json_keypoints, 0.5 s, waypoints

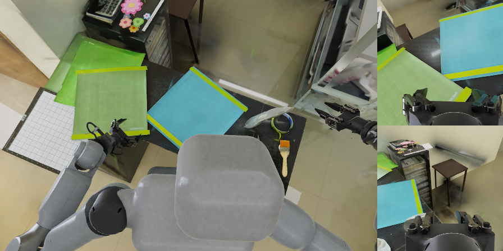R 369 -447 321, 66 44 -61, 56 -83 1, 45. L 336 260 98, 62 -33 -71, -65 -72 -23, 89. Camera -7 21 1209, 31 0 -95, 4 -100 1
{"right": {"points": [289.8, -499.7, 393.8, 350.8, -420.3, 320.1, 387.4, -474.4, 321.0]}, "left": {"points": [261.5, 299.8, 183.7, 300.1, 220.2, 85.9, 371.4, 299.3, 110.9]}}

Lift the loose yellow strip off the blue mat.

{"right": {"points": [358.6, -330.5, 388.0, 407.5, -245.7, 311.2, 450.4, -295.1, 311.9]}, "left": {"points": [307.8, 229.0, 179.2, 300.0, 171.8, 60.6, 401.4, 199.5, 91.0]}}
